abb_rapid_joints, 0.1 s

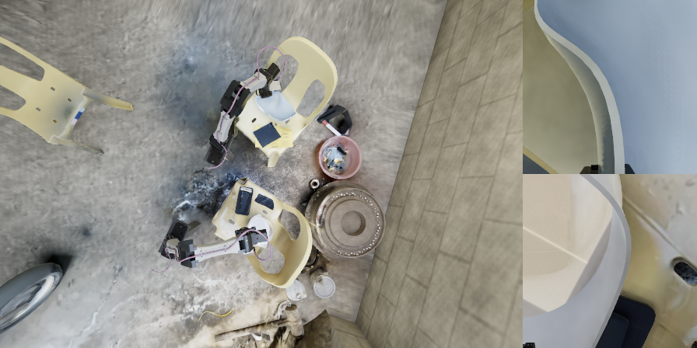R joints 34 125 109 -77 3 88, 343 -65 194, -2 -7 -100, -80 -59 6, 54. L joints 78 126 86 -45 -2 36, 86 699 87, -1 7 -100, 66 -75 -6, 6. Camera 309 198 1494, -2 4 -100, 90 43 0
T_ROB_R: MoveAbsJ [34.5,125.1,109.0,-77.3,2.8,88.0], vmax, fine, tool0;
T_ROB_R: g_MoveTo 54.3;
T_ROB_L: MoveAbsJ [77.7,126.3,85.6,-45.4,-1.5,36.3], vmax, fine, tool0;
T_ROB_L: g_MoveTo 5.6;

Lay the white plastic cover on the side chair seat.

T_ROB_R: g_MoveTo 55.0;
T_ROB_L: MoveAbsJ [78.4,129.0,84.7,-44.1,-0.4,35.3], vmax, fine, tool0;
T_ROB_L: g_MoveTo 0.0;
